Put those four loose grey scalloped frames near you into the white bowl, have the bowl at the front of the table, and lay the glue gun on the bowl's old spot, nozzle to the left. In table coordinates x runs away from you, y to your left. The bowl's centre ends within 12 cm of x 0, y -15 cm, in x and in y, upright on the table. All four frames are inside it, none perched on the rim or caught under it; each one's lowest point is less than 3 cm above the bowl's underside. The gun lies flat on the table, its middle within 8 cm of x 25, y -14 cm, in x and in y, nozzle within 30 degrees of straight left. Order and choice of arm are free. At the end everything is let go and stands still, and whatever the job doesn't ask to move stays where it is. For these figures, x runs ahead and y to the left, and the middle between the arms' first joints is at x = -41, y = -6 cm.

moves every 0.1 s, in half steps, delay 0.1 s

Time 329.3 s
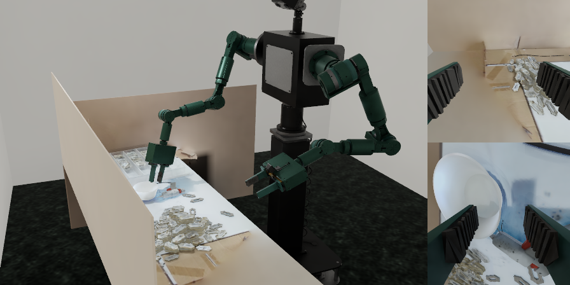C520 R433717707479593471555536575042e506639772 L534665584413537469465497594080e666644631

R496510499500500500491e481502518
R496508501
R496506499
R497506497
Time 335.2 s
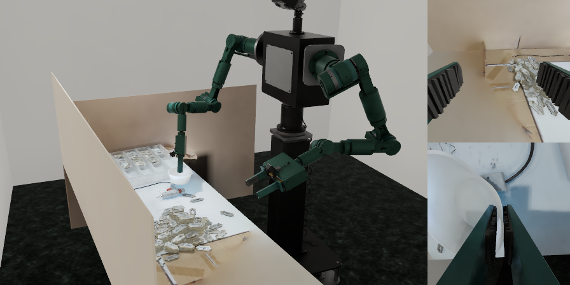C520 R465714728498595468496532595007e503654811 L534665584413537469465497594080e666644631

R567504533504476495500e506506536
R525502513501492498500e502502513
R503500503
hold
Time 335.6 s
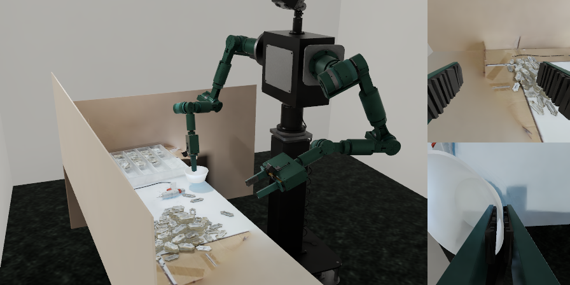C520 R478716735507595470483530594007e504655819 L534665584413537469465497594080e666644631

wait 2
R500506500
R500512500
R502514501
R502514501
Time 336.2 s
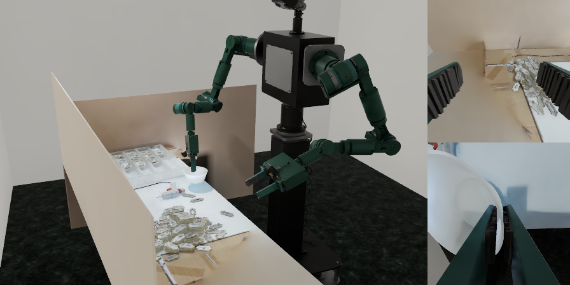C520 R477716734506595470482531593008e504655819 L534665584413537469465497594080e666644631

R498512499
R500510500
R500508500
R500508500
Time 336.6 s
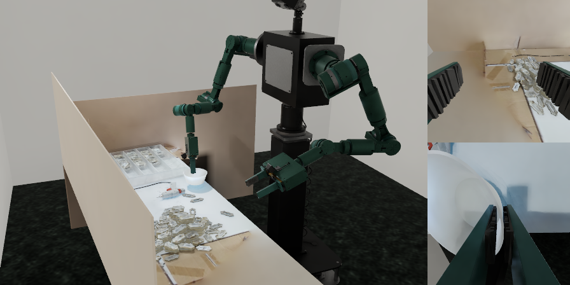C520 R477718734506595469482531593008e505655819 L534665584413537469465497594080e666644631

R500508500
R500508500
R500506500
R500506500
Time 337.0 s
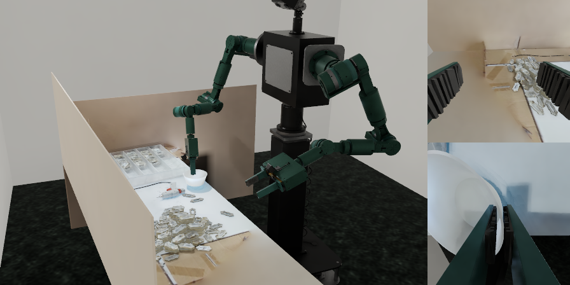C520 R477720734506595469482531593008e505656819 L534665584413537469465497594080e666644631

R500506500
R500504500
R500504500
R500506500
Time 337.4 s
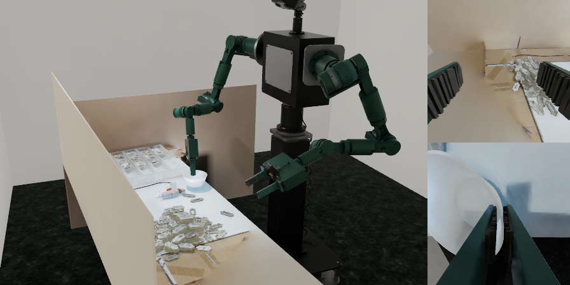C520 R477721734506595469482531593008e505656819 L534665584413537469465497594080e666644631

R502506501
R500504500
R500504500
R500504500
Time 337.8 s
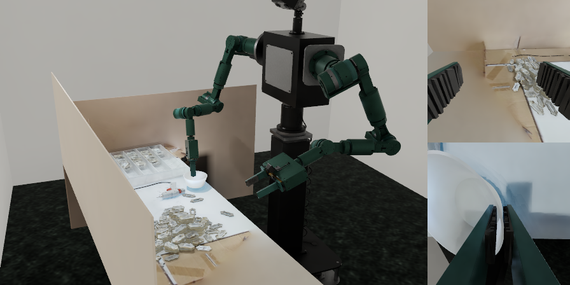C520 R477722734506595469482531593008e506656819 L534665584413537469465497594080e666644631

R500504500
R500506500
hold
hold
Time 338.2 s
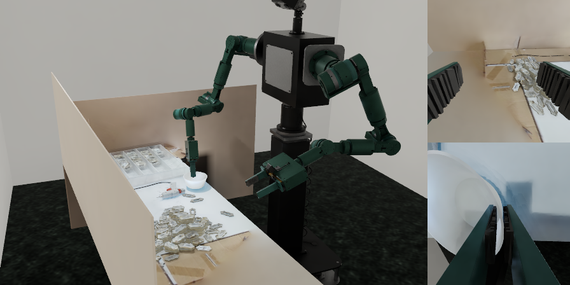C520 R477723734506595469482531593008e506656819 L534665584413537469465497594080e666644631

hold
hold
R500500500502500501540
R500500500500500500540
R500498500500500500540
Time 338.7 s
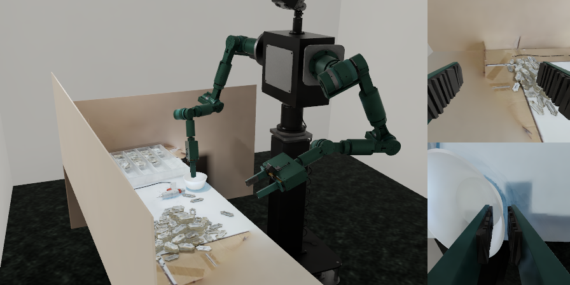C520 R477723734506595470482531593021e506656819 L534665584413537469465497594080e666644631

R500500500500500500528
R500500500500500500517
R499500502500500500505
hold
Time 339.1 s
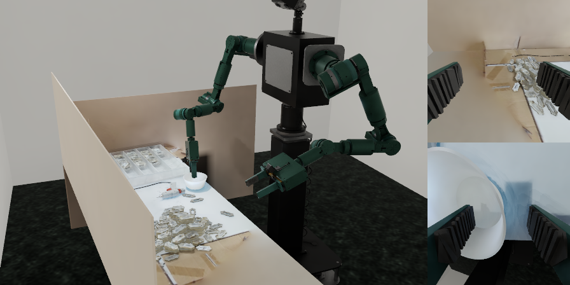C520 R477723734506595470482531593056e506656819 L534665584413537469465497594080e666644631

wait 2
R501488503
R501476503
R499474504
R498472506
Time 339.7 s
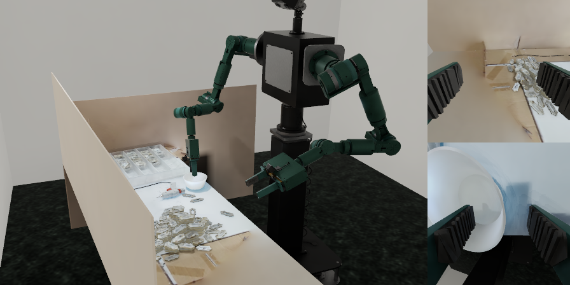C520 R478721735506595470481531593056e506656820 L534665584413537469465497594080e666644631

R498472506
R499472504
R499474504
R499474504
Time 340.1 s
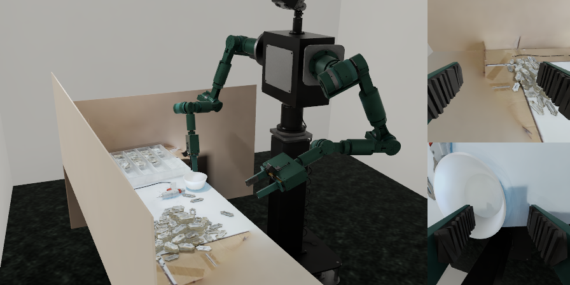C520 R478715736506595470482530593056e504655821 L534665584413537469465497594080e666644631

R499472504
R499472504
R499484504
R497496501
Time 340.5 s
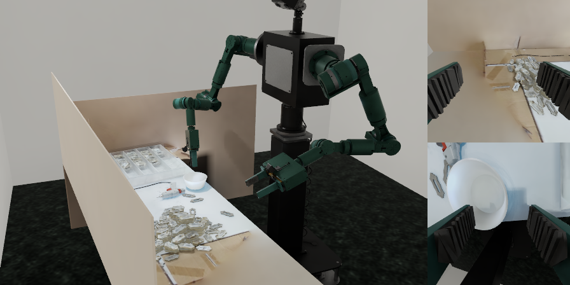C520 R478710737506595470482530593056e503655821 L534665584413537469465497594080e666644631

hold
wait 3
R496502494e500500494
R479510482502502507500e501500479
R457518465501504515500e507500462
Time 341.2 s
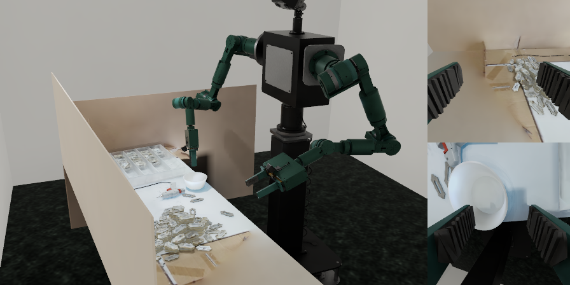C520 R476710736505595470482530594056e502654819 L534665584413537469465497594080e666644631

R441524451501504520500e511500446
R432526441504502525500e514496433
R431526437506498530500e517492423
R433522431507494532500e519488418
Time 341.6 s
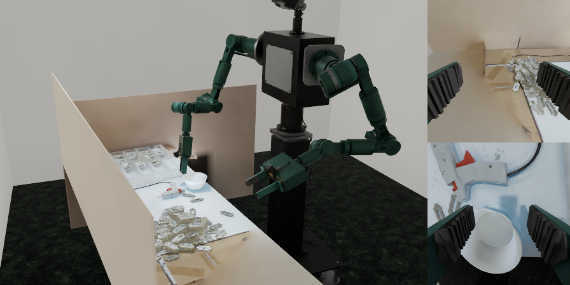C520 R463715726489596473479525595056e505654808 L534665584413537469465497594080e666644631

R439516427511488534500e521482412
R451506425513484534500e523478413
R463496421513480534500e525476418
R475488423512476532500e524474428
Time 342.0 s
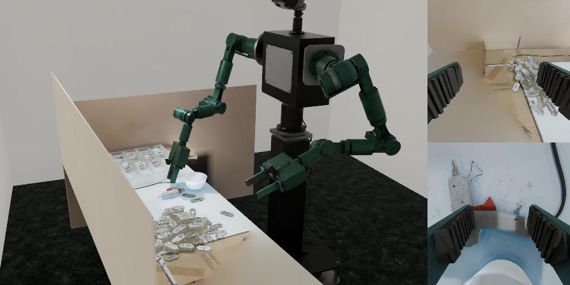C520 R450719711467592479466509593056e509650790 L534665584413537469465497594080e666644631

R485484429511476529500e522474438
R494480434510476525500e521476448
R499484451508482518500e515482463
R499488468502490511500e510488478
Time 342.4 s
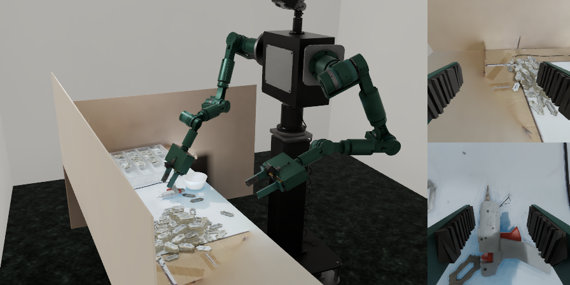C520 R447716697452585479450493586056e513645778 L534665584413537469465497594080e666644631

R500496487501496504500e505496493
hold
hold
hold
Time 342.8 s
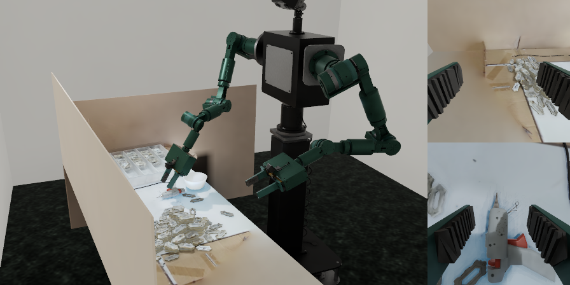C520 R447715694450584478447491584056e515644775 L534665584413537469465497594080e666644631

hold
R499508497500500500494
R497516497500502500494
R496516499500502500494
R497512497e481492500
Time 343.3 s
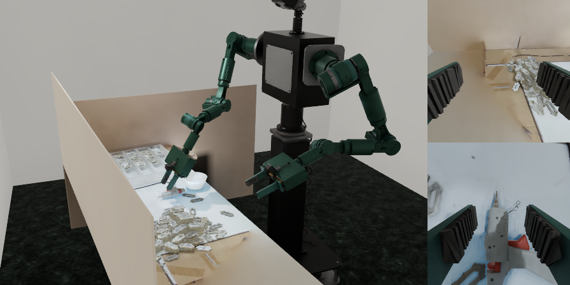C520 R447717694450584478447490584049e514643774 L534665584413537469465497594080e666644631

R499512497e478492501
R498512499500502500500
R498512499
R498510499
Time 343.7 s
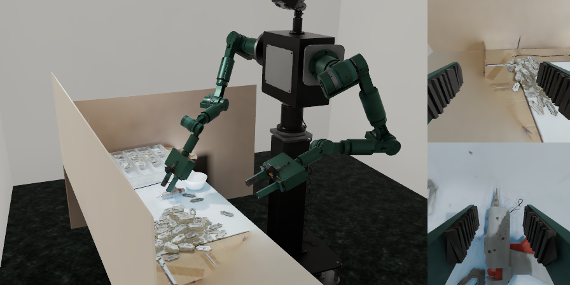C520 R447720693450584479448491585047e511642774 L534665584413537469465497594080e666644631

R498508499
R500508500
R500506500e482492502
R500506500e480492503
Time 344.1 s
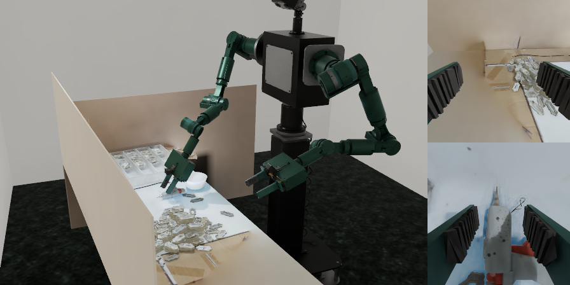C520 R447722693450584479448491585047e511641774 L534665584413537469465497594080e666644631

R498504499
R500504500
R501504498
R500506500
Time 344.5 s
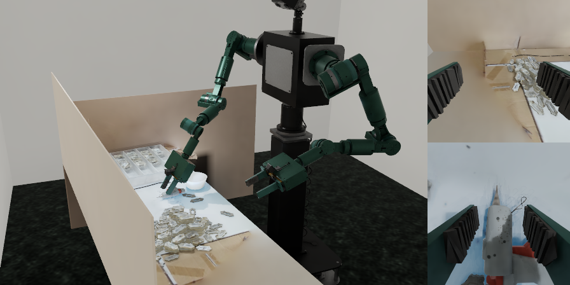C520 R446723693450584479448491585047e509640774 L534665584413537469465497594080e666644631

R500504500
R500504500e488492498
R500506500e485492499
R498504499
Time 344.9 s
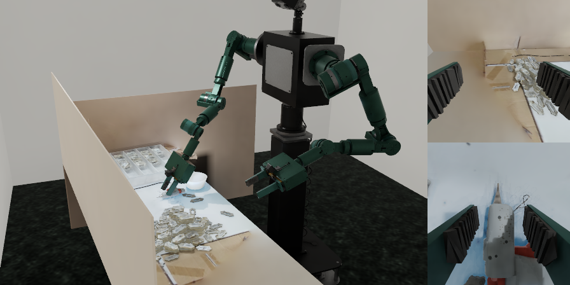C520 R447724693450584479448491585047e508640774 L534665584413537469465497594080e666644631

R498504499
R500504500
R500504500
R500504500
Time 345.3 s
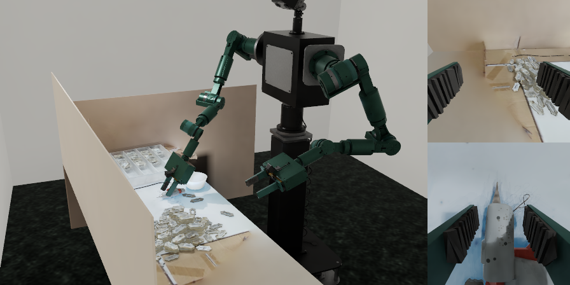C520 R446725693450584479448491585047e507639774 L534665584413537469465497594080e666644631

R500504500
Re491492497
Re490494498
hold
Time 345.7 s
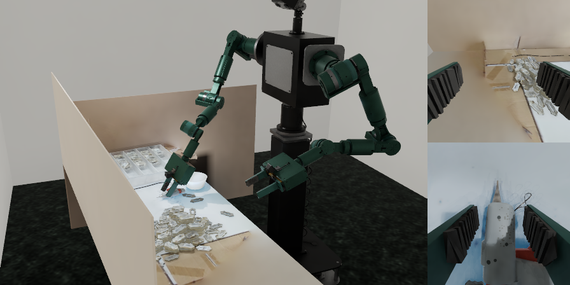C520 R447725693450584479448491585047e506639774 L534665584413537469465497594080e666644631

hold
hold
R500500500500502500491
R500500500500502500491
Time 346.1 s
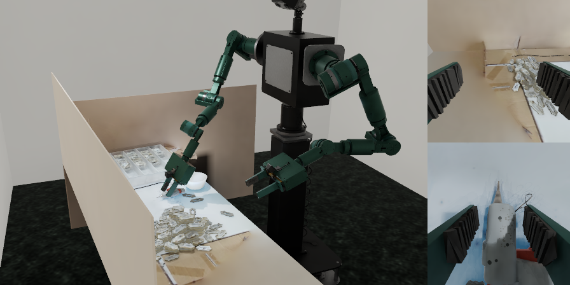C520 R446725693450584479449491585044e506639774 L534665584413537469465497594080e666644631

R500500500500500500482
R500500500500500500482
R500500500500500500482
R500500500500500500491
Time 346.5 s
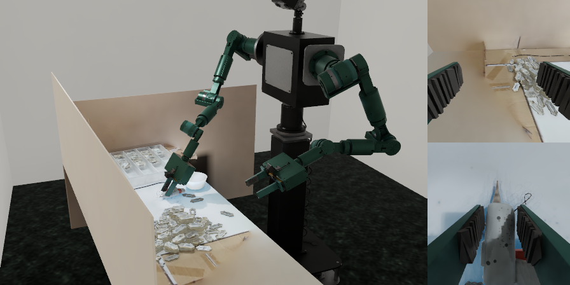C520 R446725693450584479449491585034e506638773 L534665584413537469465497594080e666644631

R500500500500500500491
R500488500500500500491
R500476500
R500476500
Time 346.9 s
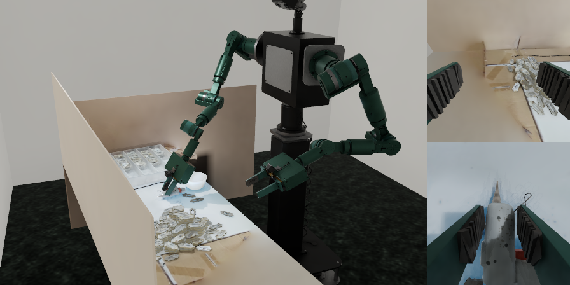C520 R446724693450584479449491586034e506639774 L534665584413537469465497594080e666644631

R500488500
hold
hold
hold
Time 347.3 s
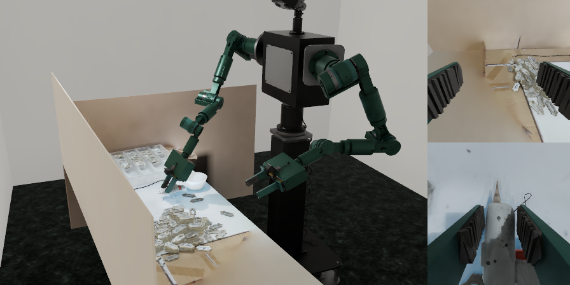C520 R446721693450584479449491586034e505639775 L534665584413537469465497594080e666644631

R496500501501484503490
R491500501502468505490
R487502506502464505490
R487502506502466505490
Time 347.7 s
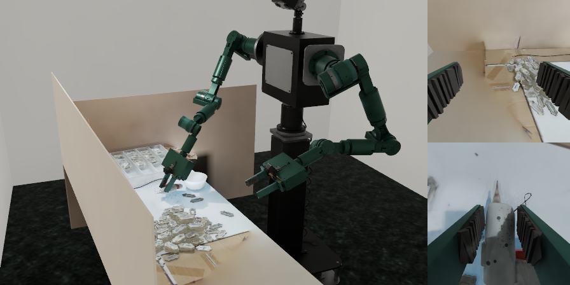C520 R445720693451583472437488576034e502641780 L534665584413537469465497594080e666644631

R486500503502466505490
R487500502501464504490
R488500504501464504490
R488498504502466505490
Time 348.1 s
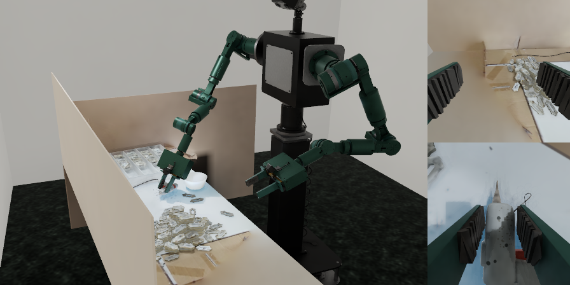C520 R443722694458582461419485556034e496642789 L534665584413537469465497594080e666644631

R486498503502466505490
R487500502502464505490
R487500502501466504490
R486498503501466504490
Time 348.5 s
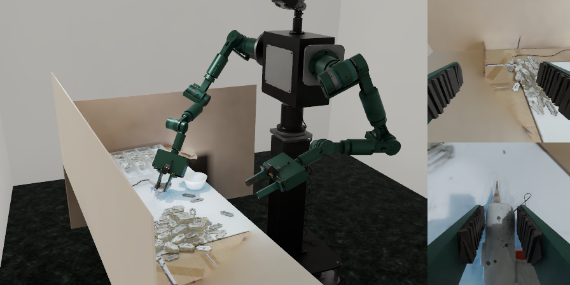C520 R441722694467581452407481531034e488640795 L534665584413537469465497594080e666644631

R486500503502466505490
R487500502502468505490
R491500501499480502490
R494500500500484500490
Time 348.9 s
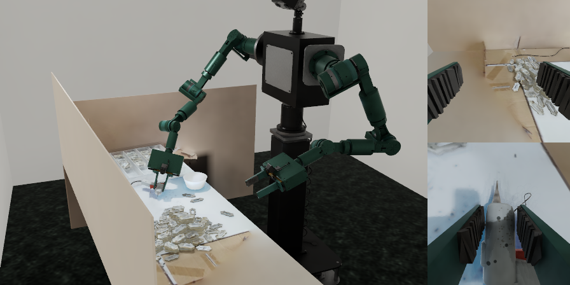C520 R439722695477581447403477507034e483636796 L534665584413537469465497594080e666644631

R496504501501478503490
R492500497501478503490
R496500501500490500490
R498502499500496500490
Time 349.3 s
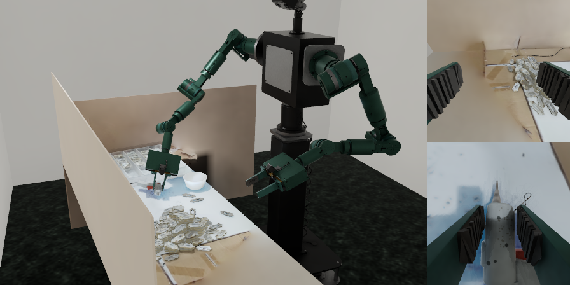C520 R438723696483582445403475493034e482634795 L534665584413537469465497594080e666644631

R498504499500494500490
R498504499
R498504499499496502490
R498504499
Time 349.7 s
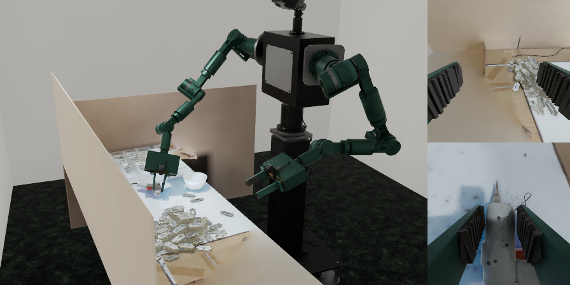C520 R438724696485582444404475489034e482634794 L534665584413537469465497594080e666644631

R498504499500496500490
R500504500
R500504500500498500490
R498504499500496500490
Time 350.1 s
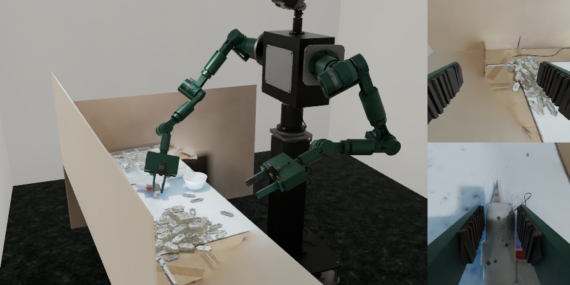C520 R438725696486582444404475486034e482634793 L534665584413537469465497594080e666644631

R498504499500496500490
R498502499500496500490
R500504500500496500490
R498504499500496500490
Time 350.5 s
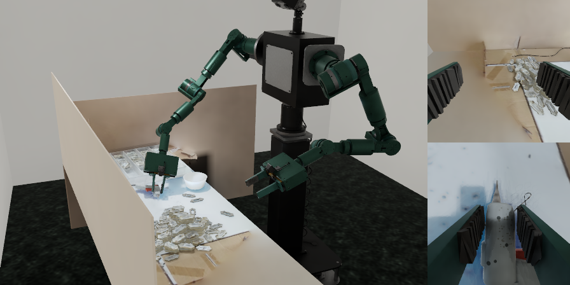C520 R437725696488581443405474483034e483633791 L534665584413537469465497594080e666644631

hold
hold
hold
hold
